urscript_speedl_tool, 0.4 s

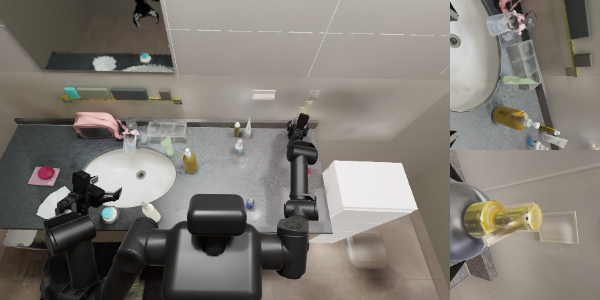R 425 1113 778, 33 47 82, 93 -1 -37, 69. L -434 937 365, 34 58 74, 91 1 -42, 107. Camera 1235, 2 87 48, 100 -2 0

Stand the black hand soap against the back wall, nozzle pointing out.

speedl(in_tool([-0.016, -0.002, 0.035, 0.00, 0.00, 0.00]), a=5) # right
rq_move(128) # right
speedl(in_tool([0.000, 0.000, 0.000, 0.00, 0.00, 0.00]), a=5) # left
rq_move(0) # left
